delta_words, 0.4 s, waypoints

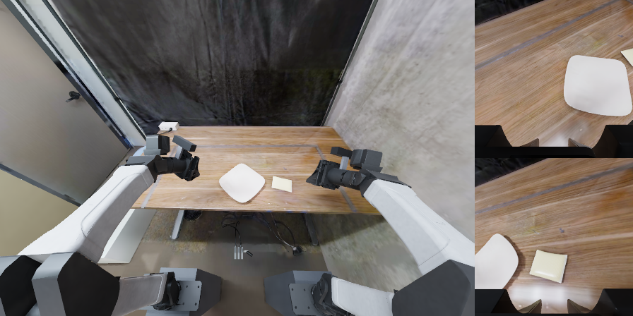R 312 492 320, -23 66 71, 94 34 -1, 35. L -200 467 356, 41 67 62, 82 3 -57, 40. Camera 650, -1 72 69, 100 2 0

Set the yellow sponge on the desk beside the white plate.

R right 2 down 1 away 3 tipaway 0 open 1 L right 0 tipaway 0 close 1
